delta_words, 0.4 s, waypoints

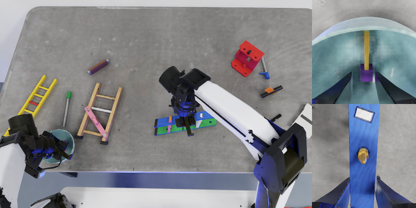R 80 735 279, 0 100 0, 17 0 -99, 26. L -327 805 210, 14 95 27, -88 -1 48, 24. Camera 839, 0 91 41, 100 0 0

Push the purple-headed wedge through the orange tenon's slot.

R right 0 tipaway 0 close 26 L right 1 down 11 away 4 tipleft 1 close 1
